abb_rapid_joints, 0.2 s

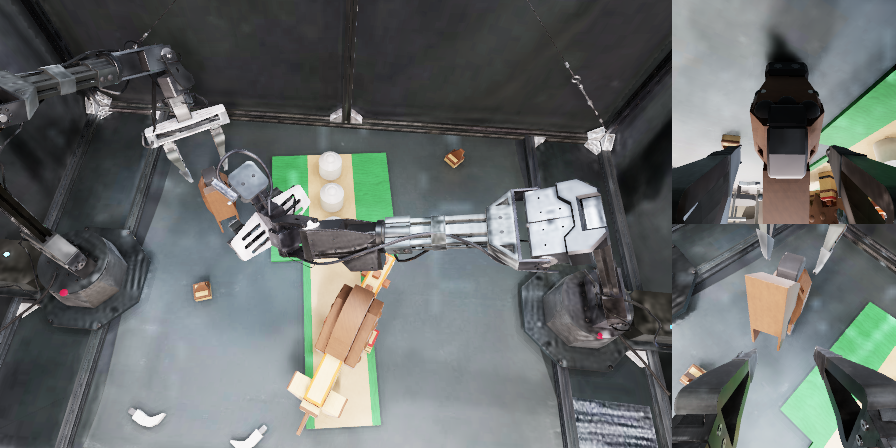R joints 1 32 -15 -51 39 70, 104 162 137, 49 61 -62, 77 -63 -2, 50. L joints 65 3 26 -26 81 -48, 202 263 112, -47 -26 -84, 50 -87 -1, 62. Camera -260 -17 867, 44 2 -90, 8 -100 1
T_ROB_R: MoveAbsJ [0.9,31.9,-15.2,-50.6,39.2,70.2], vmax, fine, tool0;
T_ROB_R: g_MoveTo 49.6;
T_ROB_L: MoveAbsJ [64.9,3.2,25.6,-25.7,80.8,-47.9], vmax, fine, tool0;
T_ROB_L: g_MoveTo 61.8;

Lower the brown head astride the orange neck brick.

T_ROB_R: MoveAbsJ [0.7,32.2,-15.3,-50.8,39.1,70.7], vmax, fine, tool0;
T_ROB_R: g_MoveTo 49.8;
T_ROB_L: MoveAbsJ [64.7,3.8,26.0,-25.9,80.1,-47.0], vmax, fine, tool0;
T_ROB_L: g_MoveTo 62.0;
